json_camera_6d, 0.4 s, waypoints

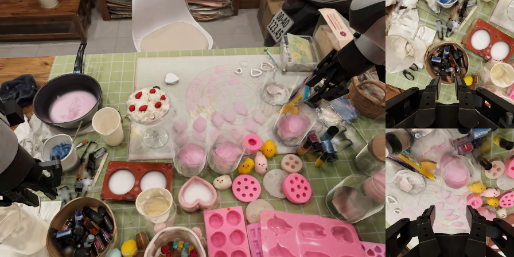R 319 -102 702, -40 45 80, -16 82 -54, 48. L -269 117 471, 0 54 84, 90 -36 23, 24. Camera 721, 0 -54 -84
{"right": {"position": [0.319, -0.102, 0.702], "rotation": [0.903, 0.348, 0.253, -0.165, 0.822, -0.545], "gripper": 0.048}, "left": {"position": [-0.269, 0.117, 0.471], "rotation": [-0.428, -0.760, 0.489, 0.904, -0.358, 0.235], "gripper": 0.024}}

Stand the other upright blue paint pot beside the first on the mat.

{"right": {"position": [0.440, -0.017, 0.743], "rotation": [0.903, 0.339, 0.266, -0.152, 0.828, -0.540], "gripper": 0.048}, "left": {"position": [-0.269, 0.117, 0.471], "rotation": [-0.428, -0.760, 0.489, 0.904, -0.358, 0.235], "gripper": 0.024}}
